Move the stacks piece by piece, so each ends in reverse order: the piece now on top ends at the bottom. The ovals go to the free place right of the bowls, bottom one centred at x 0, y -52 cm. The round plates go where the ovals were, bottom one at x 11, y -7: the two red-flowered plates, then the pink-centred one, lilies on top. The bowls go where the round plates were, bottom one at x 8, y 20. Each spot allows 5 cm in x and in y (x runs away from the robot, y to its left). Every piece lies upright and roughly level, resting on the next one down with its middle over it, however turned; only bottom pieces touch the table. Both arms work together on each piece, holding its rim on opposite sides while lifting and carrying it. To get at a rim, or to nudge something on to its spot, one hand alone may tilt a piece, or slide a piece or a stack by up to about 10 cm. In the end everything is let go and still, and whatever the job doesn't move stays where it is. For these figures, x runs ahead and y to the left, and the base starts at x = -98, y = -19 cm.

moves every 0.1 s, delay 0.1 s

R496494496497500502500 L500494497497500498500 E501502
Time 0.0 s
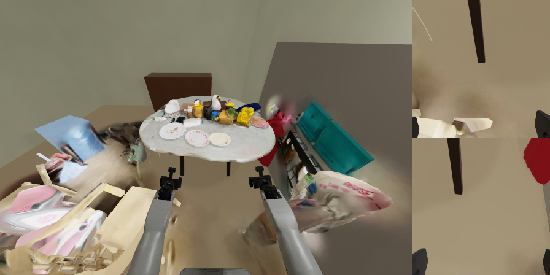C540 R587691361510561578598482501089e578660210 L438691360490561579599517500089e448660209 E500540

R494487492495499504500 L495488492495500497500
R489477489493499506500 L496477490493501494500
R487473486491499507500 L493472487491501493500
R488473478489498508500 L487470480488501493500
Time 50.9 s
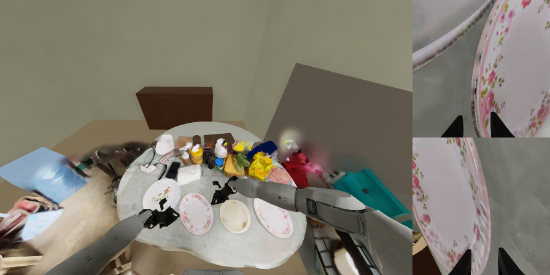C540 R508712330437572471565569530020e611616285 L454712312557578526571438532021e377619214 E500540

R494505497 L504505501
R493504496 L505505502
R493504497 L506504502
R494504497 L505504502
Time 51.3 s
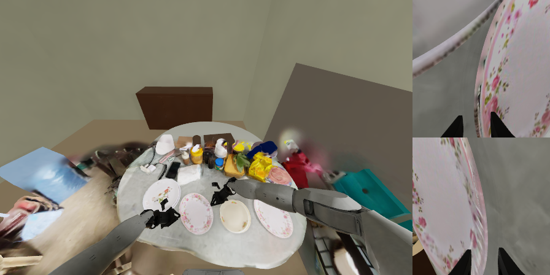C540 R506714329437572471565569530020e610617285 L455714313557578526571438532021e378621214 E500540

R494505497 L505504502
R494505497 L505504502
R494505497 L506504503
R493503497 L506503503
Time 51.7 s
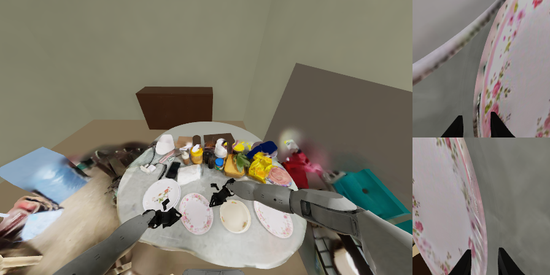C540 R504717328437572471565569530021e608618285 L457717313557578525571438532021e380623215 E500540

R493501496 L507501503
R495499497500499500479 L505500502500499500479
R498498499500499500479 L502499501500499500479
R498498500499500500491e499502497 L501498500500499500490
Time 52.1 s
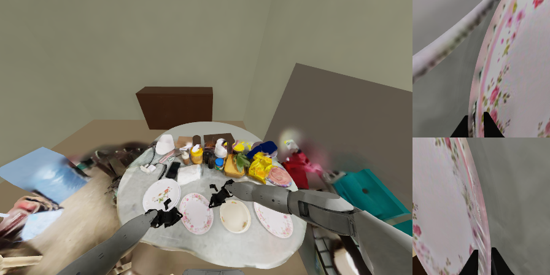C540 R503718328437572471565570530010e607619284 L459717314557578526571438532011e382624216 E500540

R499499500500500500491e499502497 L500498500500499500490
R499499499500500500491 L499499500500500500490
R499494498 L499494500
R499489499 L500489500
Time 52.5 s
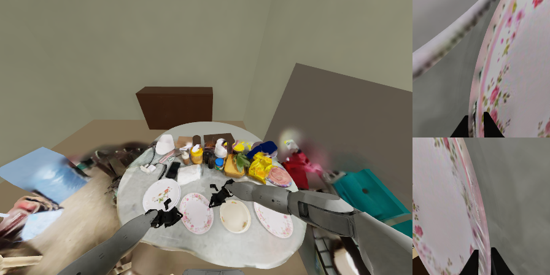C540 R503718327437572471566570529009e607619284 L459717314557578526571438532011e381624215 E500540

R499484499 L501485500
R498481501 L501483500
R498485502 L500487501
R498492501 L500493501
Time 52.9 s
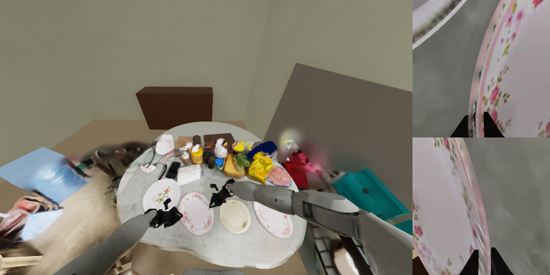C540 R503713327437572471566570529009e609618284 L459713314556579525572438532011e380622215 E500540

R499496500 L500497500
R499496500 L500498499
R499496500
R499497500
R499497500 L501498500
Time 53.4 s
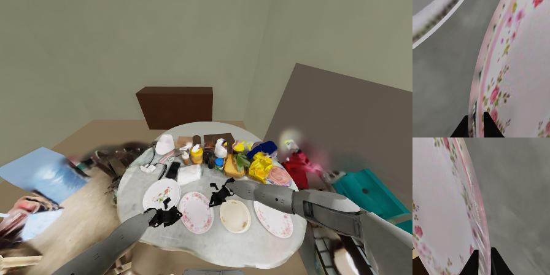C540 R503713327437572471566570529009e609618284 L459712314557578526571438532011e380622215 E500540

R499497500
R499497501
R499498500
R499498500
R499498500
R499498500
R499498500
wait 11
R500498500 L500497500500500499490
R500497500499500502491 L500496500501500497490
R500493500498500505491 L500493501503500493490
R500491500497500507491 L502490501505499490490
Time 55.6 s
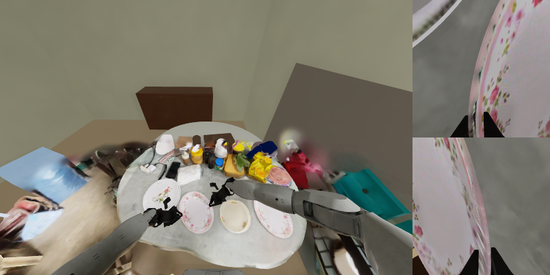C540 R503712328436571470564571530009e610618284 L459712313559576526569435531011e379621215 E500540

R500490500496500508492 L501489502505499489490
R502491500496500507492 L502487503506499488491
R504491500496501507493 L503486504506499488491
R506490500495501508493 L504486504506499488492
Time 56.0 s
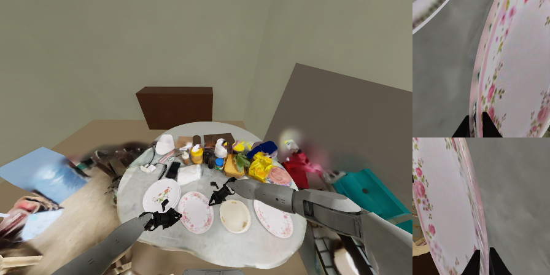C540 R502708328428562468556579527007e610617284 L459709312569565530559424527009e378620212 E500540

R517491499496501507494 L515486505506500489492
R528494497496502505495 L525487505505501490493
R538497495497503503495 L536489506504502492493
R543500494498503501496 L541490508503502495493
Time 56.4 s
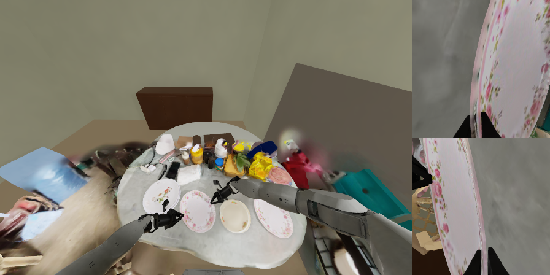C540 R508704328423554466549584523005e615616282 L465708312576556531552417523007e380623212 E500540

R545502494499503500496 L542490509502502497494
R545503495499503499496 L542490509502502497494e522520504
R544503495499504499496 L540491509502502498494e523519504
R544503495499504498496 L540491508
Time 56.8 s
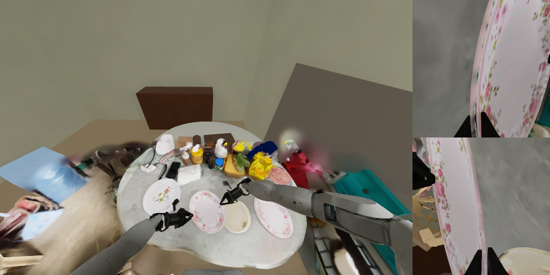C540 R524704327421553469549585520004e625612277 L480707312578556528552417520007e387630213 E500540

R545503494499503499496 L541491508502502498494
R544503495500503499496e523493481 L540491509502502498494
R543502495500503499496e522494480 L540491510502502498494
R544504493500503498496 L540491509501502498494
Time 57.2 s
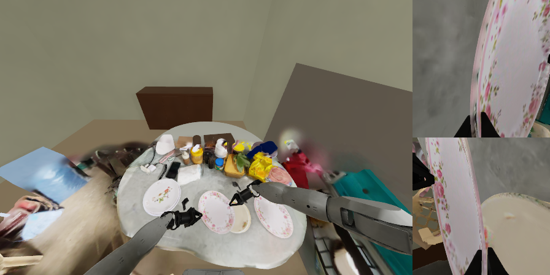C540 R539704326420553473550585518004e634609271 L495707313579556525553417518007e395636216 E500540

R544504493499503498496 L541492508
R543503493500503498496 L541492508501501498494
R543503494500503499496 L540492509502502498494
R543503494500504499496 L541492509502502498494
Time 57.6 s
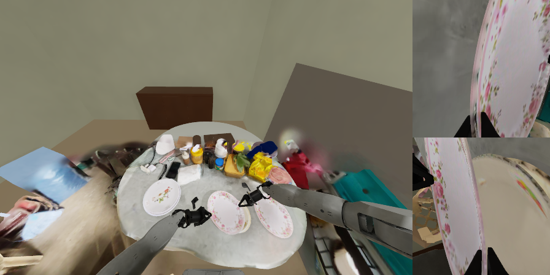C540 R554704324419554476551584516004e640606266 L509707313580556522554417516007e404641219 E500540

R543503494500503499496 L541492509501502498494
R543502494500503499496 L541492508501502498494
R543503494500503498496e514494482 L542491509501502498494
R542502494500503498496e513494482 L542491508e531512510
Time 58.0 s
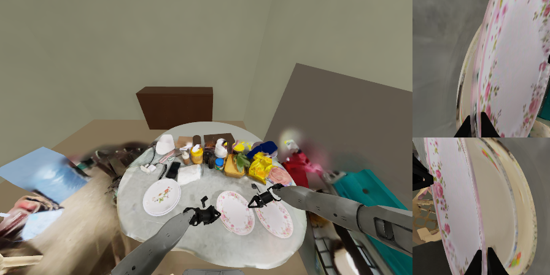C540 R568704323419554479552584514004e646603261 L523707314581556519554417514007e413646223 E500540

R542504491499503499496 L541492508501502499494e532511510
R543504492499503499496 L543493506
R543503493500503498496 L543492508501502498494
R542502493500503498496 L542492509
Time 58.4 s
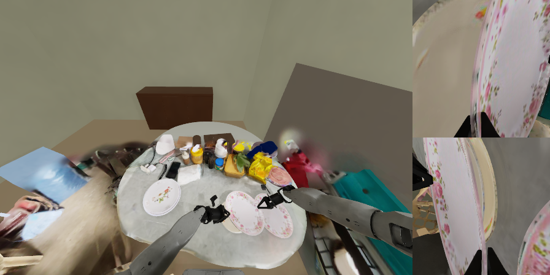C540 R583704322418554482553584512004e650600256 L538707314581557516555418512007e424650227 E500540

R542502493500503499496 L542491510502502499494
R542502493500503499496 L542492509
R542503493500503498496 L542491510501501499494
R542502493500503498496e506497487 L543492509501501499494
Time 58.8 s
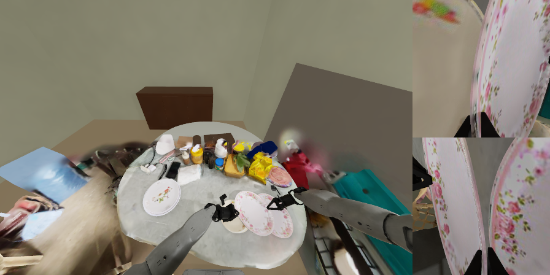C540 R598704321418555485554584510005e653598253 L552707315581557513556418510007e435652232 E500540

R542502493500503499496e505499487 L543492509501502499494
R541503490499503499496 L543492509
R541503491499503499496 L542492509501501499494
R541502493500503499496 L543492508501501498494
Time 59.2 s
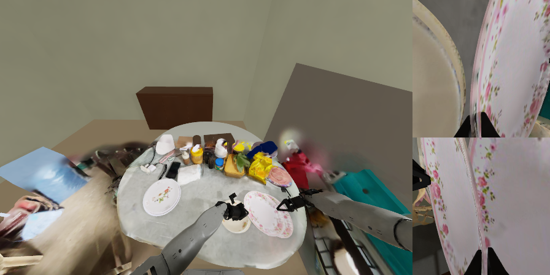C540 R613705319418556489555583507005e655597250 L567707315581558509557418508007e446653237 E500540

R538504494 L540494509501501499494
R532506495500502499496 L534497508501501500494
R525507495 L526497508
R515511496500501498496 L516502507501500500494
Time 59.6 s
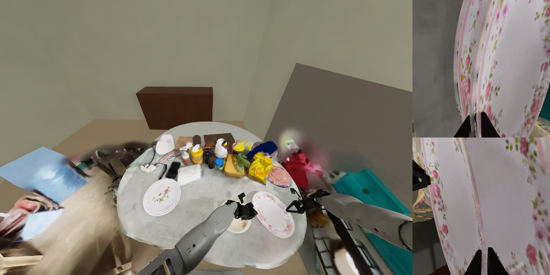C540 R625706318417556491555583505005e654598249 L579708316581558506558419506007e456653241 E500540

R510514496 L510505506501499501494
R507514496501500498496 L507506506
R506511496 L506504506
R507509496 L506502506501499500494
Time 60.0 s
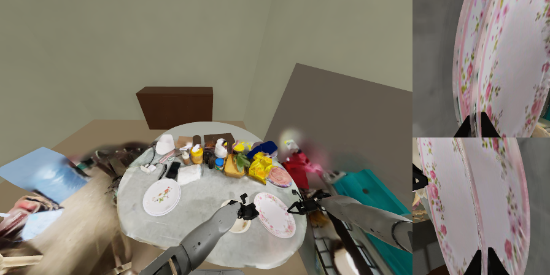C540 R627710318418557492557582505005e653600251 L581713316580560506560420505007e459653243 E500540

R506506497 L505499506
R505507497500499498496 L503500506501499501494
R505508497e497506497 L502502505
R505509496e496507497 L502503505
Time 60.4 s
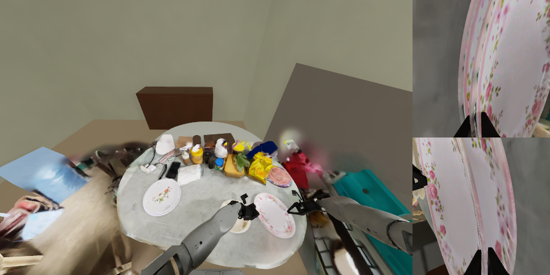C540 R628712318419557492557582505005e651602251 L582714316579561506560420506007e460652244 E500540

R504509493 L502501504
R504506494500500498514 L501499504500499500514
R504504495500500498509 L502498504500499500507
R504503494500500499507 L501499504501499501505
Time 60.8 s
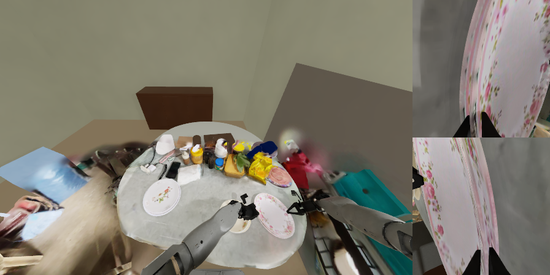C540 R628714318419558492558581506014e650604251 L583714318580560506560420506015e461652244 E500540

R505500497 L499502503
R505500497 L498502503
R504500498 L498501502
R503499498 L498501501
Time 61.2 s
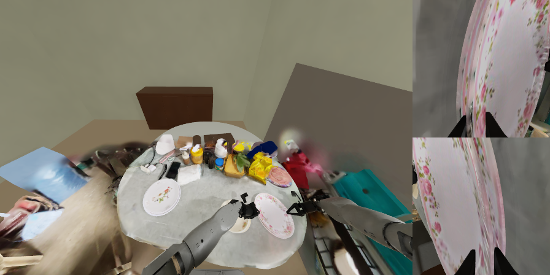C540 R628714318419558492557582506014e650604251 L583714318579560507560420506014e462652245 E500540

R503499498
R503499498
R502500499
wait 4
R505495500 L496495500
R509490500 L492491499
R516480502 L484480498
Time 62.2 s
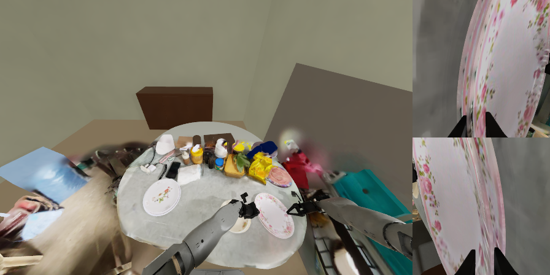C540 R628714317419558491557582506014e651603250 L582713319578562508562421505014e460652244 E500540

R522470505 L480472496
R510468509501501500512 L478470498499500497512
R493470512502502501512 L478474499499501497512
R474479511501501502507 L472484500499501498508
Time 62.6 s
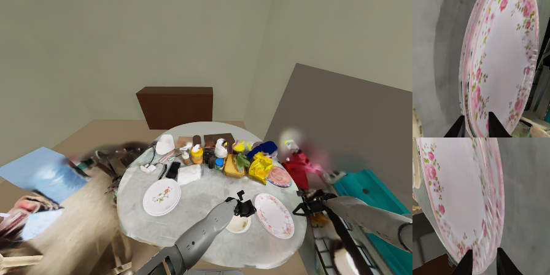C540 R634707316421561491560579505025e655598248 L573705319578562508561421506024e452653242 E500540

R465486510 L467490501
R463490510 L463494502
R465490510 L462496502500502499500e464492503
R466492509501502502500 L463495502e463490505
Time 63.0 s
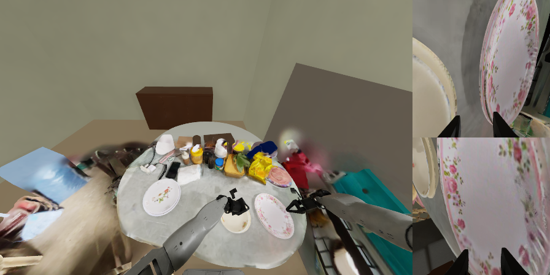C540 R621705319420560491560580506025e656596247 L559703321579561508561421506025e441652241 E500540

R465492509 L461494504
R464492507 L463491505
R466492509 L465491504
R466491510 L466492502e466486505
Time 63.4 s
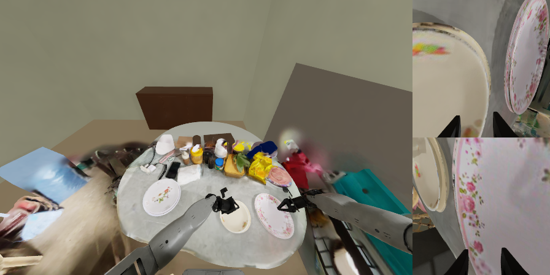C540 R609704321421560492560580505025e656597247 L544703323578562508562421505025e428649241 E500540

R464491510 L464493502499502498500e464484508
R461491509 L461494505
R462491509500501502500e497499509 L462491508
R463491509e496498510 L465490506
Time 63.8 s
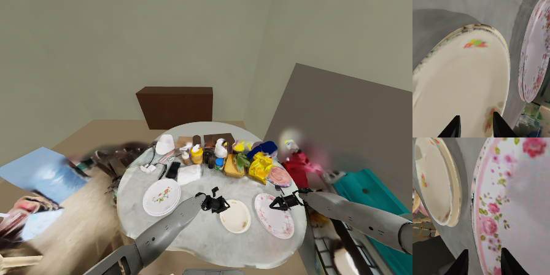C540 R596704322420560493560580504025e655598248 L529703324578562506562421505025e416644242 E500540

R465490512 L466492502e468480507
R464487517502502503500 L465493502500502498500e466478509
R463488514502501503500 L461491507
R463490509 L461490510
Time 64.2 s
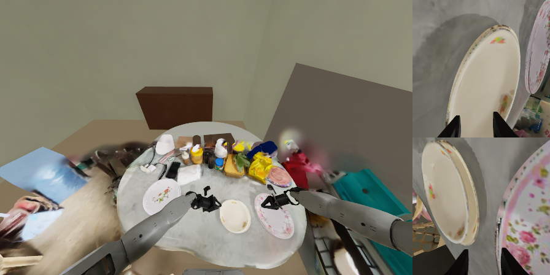C540 R583703325421560494560580504025e653600251 L516703325579561505561421505025e405638244 E500540

R463491510 L463491506
R462491510501501502500e493501513 L465493502e473477507
R463491510e492500514 L464494502499502499500e472474509
R464489511501501502500 L461492508
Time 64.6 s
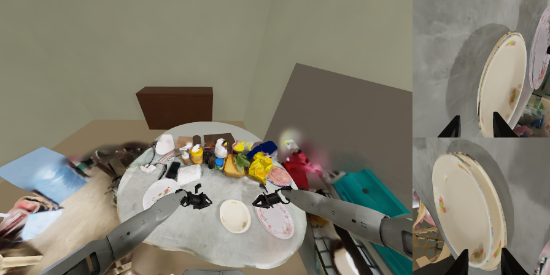C540 R571705324421561493561579503025e650602254 L502703326579561504561420504025e396632244 E500540

R463486516501502503500 L461490511
R463488514501501503500 L464491506
R462490510 L464493503e478476506
R461490511 L463495503500502499500e478474508
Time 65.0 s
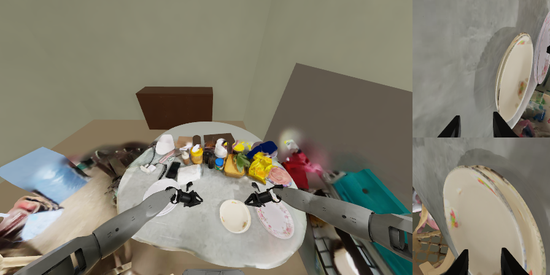C540 R558703328421561494561580502025e647604258 L487701330580560504560420504025e388624245 E500540

R462489511e488502517 L461491508
R463490511e488501517 L461489511
R463488513501501502500 L464491507
R462486516502502502500 L465494504e485478506
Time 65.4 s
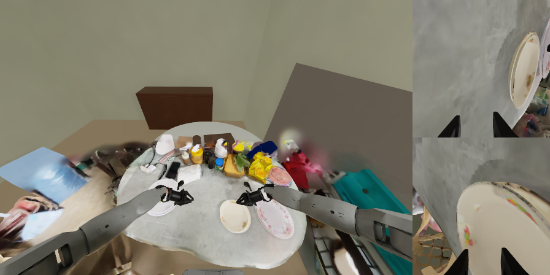C540 R545703330421560495560580502025e642607262 L472701332580560504560420503025e382617247 E500540

R462489511 L465494504e485477508
R462489510 L462490508500501499500
R462489511 L462488512
R462488512501501503500 L464492507
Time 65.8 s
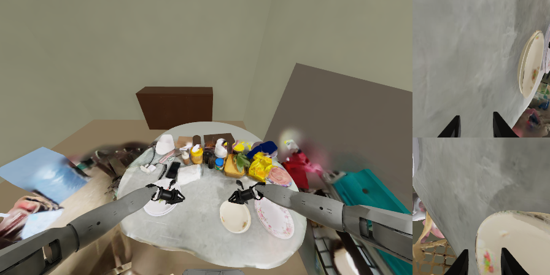C540 R532703332421561495561579502025e636610266 L457700335580560503560420502025e377610248 E500540

R462488512501501503500 L466493505e491482506
R462489511 L466493504499501499500e491481508
R463489511 L463491507
R463489512500502502500 L464488512
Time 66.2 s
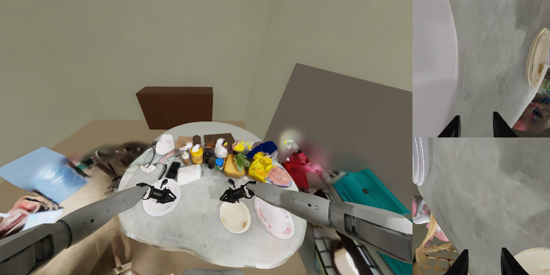C540 R519701333420560495560580502025e630614270 L443700335580560502560420502025e374605250 E500540

R463488513 L465491508500501499500
R463489511 L466493506
R463489511 L466494505e496486509
R462489511e476513505 L466493505e497486511
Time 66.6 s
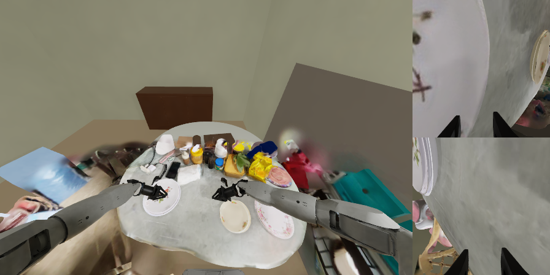C540 R506701335420560496560580501025e622618274 L428699338580559501559419502025e373602251 E500540

R462488512e475515503 L464491509
R461489509501501503500 L464488513501500498500
R463496502 L466490510
R464495505 L466494508
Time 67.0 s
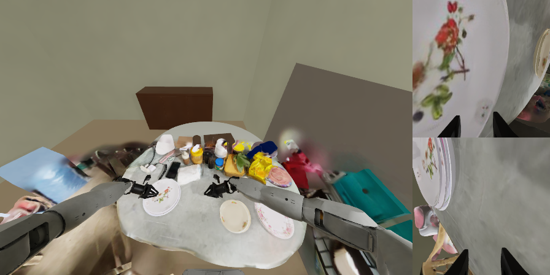C540 R493699339420560498560580502025e613623276 L412697341580560501560420500025e373599255 E500540

R464492509500502502500e472512503 L469495507
R463490509e471514500 L471496507
R461489508500501503500 L470494508500501498500e508496518
R463495503 L469492510e511498521
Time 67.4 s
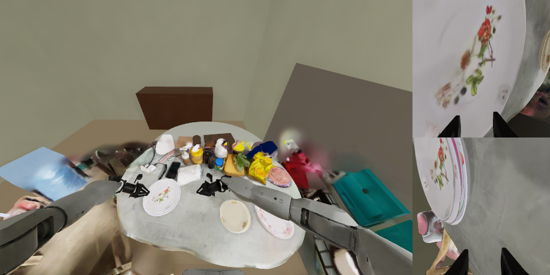C540 R480698342420559499559580501025e602627278 L398698341581559500559419501025e375599259 E500540

R463493506 L468491513
R462491509500501502500e466510501 L471491515
R460492509e463511499 L472495512
R460495506500502503500 L486503508
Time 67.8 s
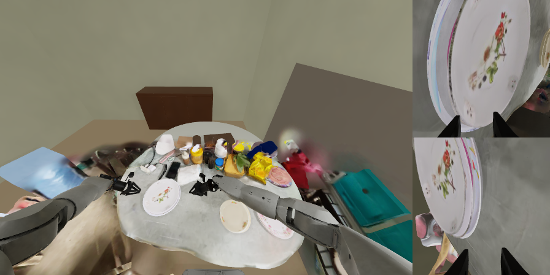C540 R468697346420560501560580501025e591630279 L382696345581559501559419499025e381602267 E500540

R464502500 L502507507
R476501501 L511505505
R483501504 L515507502
R486501505 L517507500e505506499
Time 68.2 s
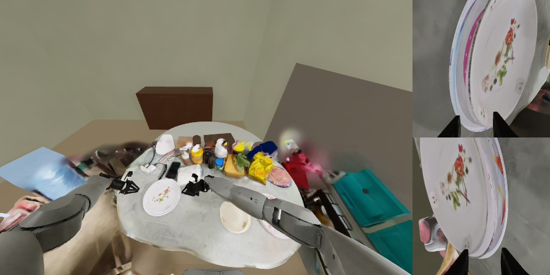C540 R456700343419559499559581501025e581633279 L383699347581559500559419499025e388606271 E500540

R488504505 L515507499
R489500504e486501499 L512505497
R489497504e487501499 L510505497
R489497503 L511503499
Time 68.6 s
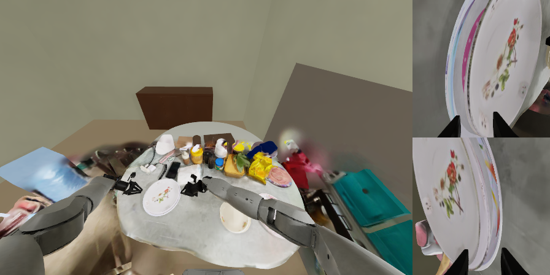C540 R455704345420560501560580501025e576634279 L386702346580560500560420499025e388608271 E500540

R492495502 L510500500
R494495504 L509500500
R494496504 L509500501
R493497504 L510501501
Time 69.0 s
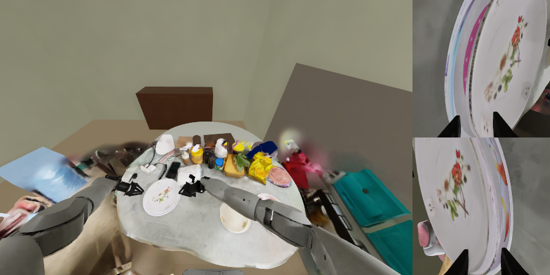C540 R453705345420560501560580500025e574634279 L388704346580560499560420499025e388608270 E500540

R492496503 L510501501
R493494503 L508500500
R496493503 L506498501
R498493504 L506497501
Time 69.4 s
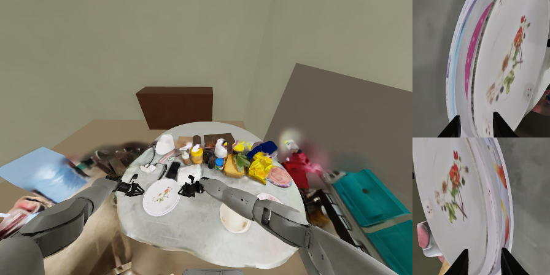C540 R451706344420560500560580500025e572634279 L388705346580560500560420499025e388609270 E500540

R498493504 L507497501
R498493504 L506496501
R498493504 L506496501
R499495504 L502498500e502499503
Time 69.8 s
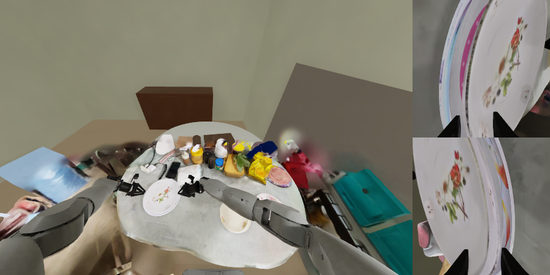C540 R451705344419559500559581500025e572634279 L390704346581559499559419499025e388609270 E500540

R499496502 L500498500e502499503
R499497501 L500498501
R500498500 L501498501
R500498500 L501498501
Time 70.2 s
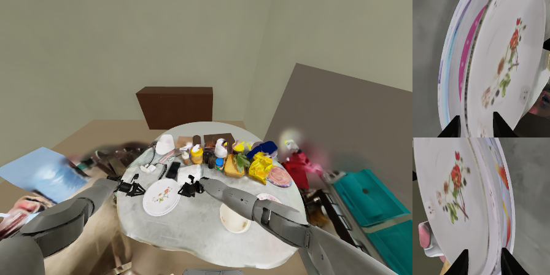C540 R450705345419559500559581500025e572634279 L390704346581558500558419500025e388609270 E500540

R500498501
R500498501 L500498500
R499498500
R500498500
R500498500
hold
R499500501500500500490 L502500499
R497501502500500500490 L503502499
R495501501500500500494 L503502499
R494500500 L503501500
R495501500 L503501500
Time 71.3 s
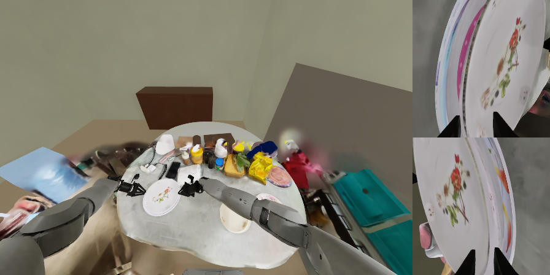C540 R449706345419558501558581500014e570634279 L391705346581559500559419500025e388609270 E500540

R496501500 L503501499
R496502500 L503501499
R496502500 L504501500
R495502499 L503502500
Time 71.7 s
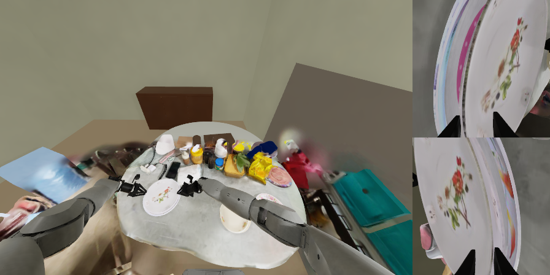C540 R448707346419558501558581500014e568634279 L392706346581558500558419499025e388609269 E500540

R495502499 L503502500
R495501499 L503501500
R494500499 L503501500
R495501499500499500495 L503501499500501500490
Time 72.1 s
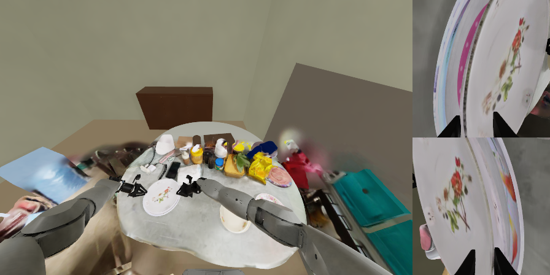C540 R446708345419558501558581500014e566634279 L393706346581559500559419500025e389609270 E500540

R495501500500499500495 L503501500500501500490
R496500500 L504501500500500500494
R496499499 L505500501
R497499498500500500491 L503499499500500499485
